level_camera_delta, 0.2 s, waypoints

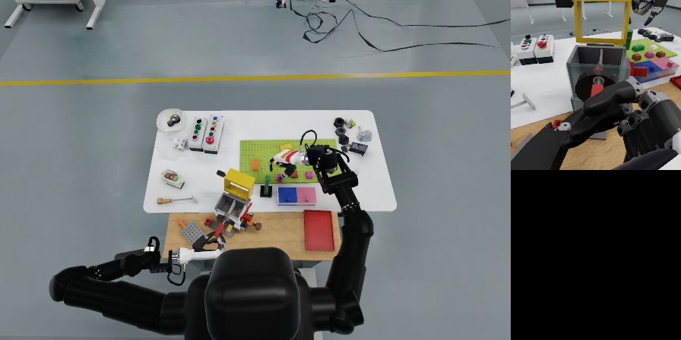R 87 989 479, -57 65 -50, -67 -1 74, 39, tips -71 107 181, -80 174 201, -69 120 145, -87 120 134, -108 124 126. L -139 1013 237, 31 43 85, 94 0 -35, 15, tips -1 145 169, 5 186 182, 17 143 132, 32 153 122, 53 161 116. Camera 1193, 0 89 45, 100 0 0

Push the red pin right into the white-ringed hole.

R500500500500500500498t500500500i500501500 L501500505500500500489t500500500i500500500
